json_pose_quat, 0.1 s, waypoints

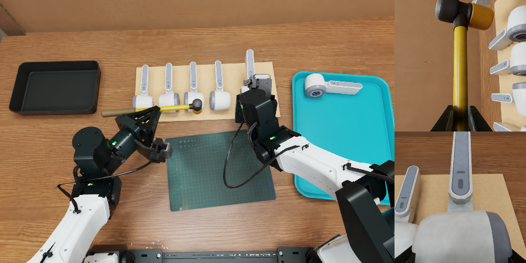R 430 -103 107, 84 -4 -54, -3 -100 2, 51. L 344 149 194, 78 -60 -19, -23 0 -97, 13. Camera 65 39 801, 35 2 -94, -1 -100 -2
{"right": {"position": [0.430, -0.103, 0.107], "rotation": [0.016, 0.877, -0.009, 0.480], "gripper": 0.051}, "left": {"position": [0.344, 0.149, 0.194], "rotation": [0.240, -0.391, 0.663, -0.591], "gripper": 0.013}}

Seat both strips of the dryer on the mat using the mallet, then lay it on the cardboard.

{"right": {"position": [0.445, -0.098, 0.082], "rotation": [0.007, 0.884, 0.023, 0.467], "gripper": 0.041}, "left": {"position": [0.345, 0.149, 0.194], "rotation": [0.238, -0.387, 0.665, -0.592], "gripper": 0.000}}
